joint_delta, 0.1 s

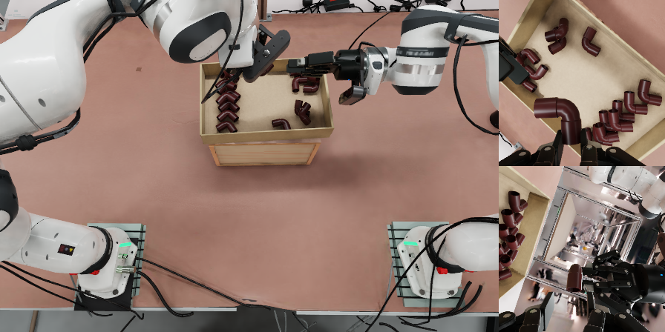R joints 13 -2 14 -135 110 110 113, 429 -63 403, 0 100 0, -34 0 94, 41. L joints -12 4 -39 -99 9 117 82, 432 44 411, 23 -13 -97, -66 70 -25, 23. Camera -55 34 1047, 32 2 -95, -1 -100 -2

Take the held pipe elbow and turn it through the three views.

R502507502508498501506501 L500499500500501498500477
